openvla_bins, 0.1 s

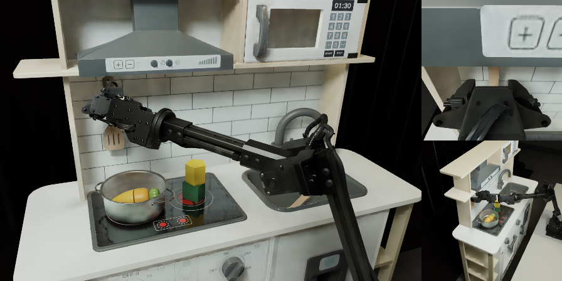R -188 -62 657, -35 -13 93, 93 -12 34, 45. Camera 451, 3 -92 -39

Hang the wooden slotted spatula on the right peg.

127 127 130 128 128 128 227
